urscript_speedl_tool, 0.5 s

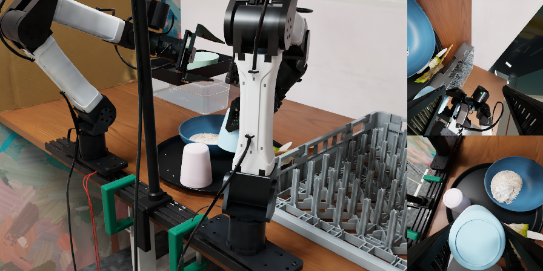R 77 402 1004, -55 78 30, 56 8 82, 66. L 25 301 1179, 96 28 -1, 26 -90 35, 94. Camera 546, 0 40 92, 100 1 0

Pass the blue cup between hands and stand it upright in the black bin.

speedl(in_tool([0.042, 0.051, -0.022, 0.10, 0.49, 0.55]), a=5) # right
rq_move(146) # right
speedl(in_tool([0.000, 0.000, 0.000, 0.00, 0.00, 0.00]), a=5) # left
rq_move(1) # left
